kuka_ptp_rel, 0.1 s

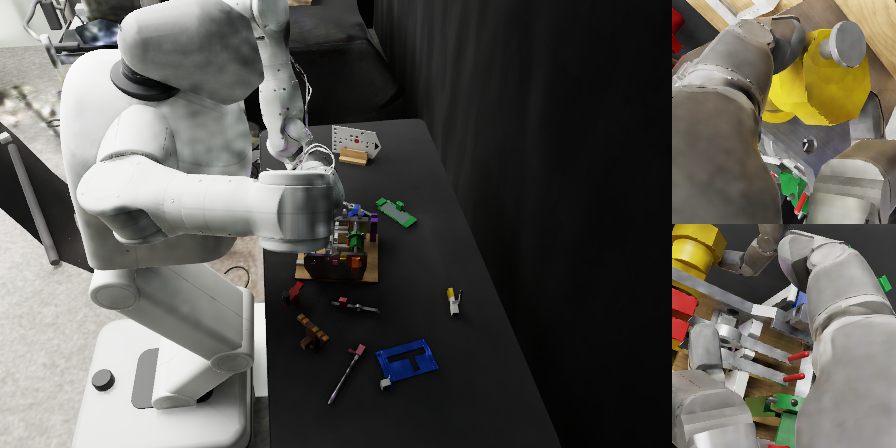R joints 120 -23 -47 112 65 -37 -17, 321 53 182, -2 90 -43, 26 42 87, 48, tips -51 -67 200, -48 -125 200, -24 -78 97, -5 -82 91, 16 -87 80. L joints 100 -42 -61 106 -73 -37 -9, 320 138 79, -13 -37 -92, 99 -15 -8, 35, tips -47 73 197, -46 119 198, -25 77 99, -5 79 94, 14 83 85. Camera 259 -829 1058, 8 68 -73, 99 -12 0

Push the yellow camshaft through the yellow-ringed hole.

R: GRIP(49.6)
L: PTP_REL {A1 -0.07, A2 0.21, A3 0.17, A4 -0.03, A5 0.07, A6 0.02, A7 -0.12}
L: GRIP(0.0)
